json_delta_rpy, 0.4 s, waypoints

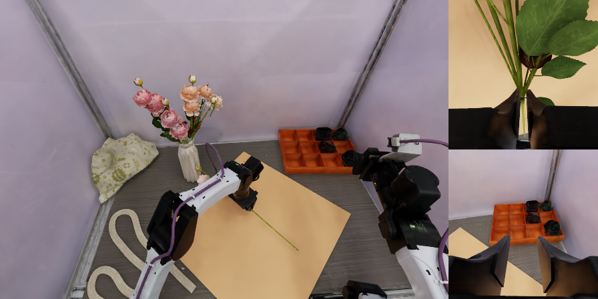R 321 -370 349, 98 -19 1, -19 -98 0, 40. L 336 -48 67, 21 -7 -98, 65 -73 19, 8. Camera -73 48 831, 69 -2 -73, -6 -100 -3

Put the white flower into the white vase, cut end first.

{"right": {"position": {"x": 0.0, "y": 0.0, "z": -0.1}, "grip": 0.46}, "left": {"position": {"x": -88.4, "y": 92.3, "z": 115.2}, "rotation": {"roll": -2.6, "pitch": -30.3, "yaw": -10.0}, "grip": 0.00}}
